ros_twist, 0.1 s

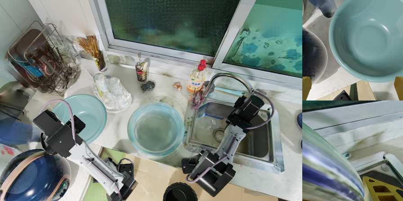R 253 -475 232, 66 -63 -41, -68 -73 3, 24. L 132 374 295, 38 42 -83, 74 -67 1, 94. Camera -120 31 972, 49 -3 -87, -8 -100 -1

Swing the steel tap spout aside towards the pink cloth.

right_twist: {linear: {x: -0.023, y: 0.028, z: 0.001}, angular: {x: 0.00, y: 0.04, z: 0.01}}
right_gripper: {position: 0.014}
left_twist: {linear: {x: 0.000, y: 0.000, z: 0.000}, angular: {x: 0.00, y: 0.00, z: 0.00}}
left_gripper: {position: 0.094}
